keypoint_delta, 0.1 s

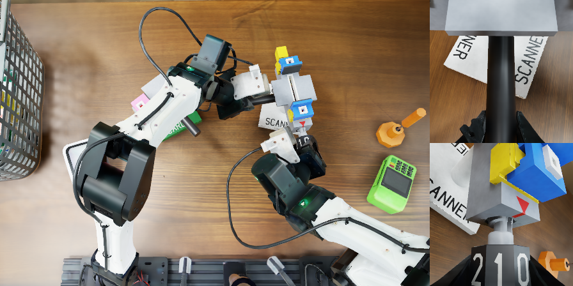R 200 805 251, 35 48 81, 70 -71 12, 40. L 72 812 362, 64 76 11, 17 0 -99, 20. Camera 906, -1 95 30, 100 1 0

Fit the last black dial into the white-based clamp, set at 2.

R500498502507489502488510498 L499501501499500508501500496
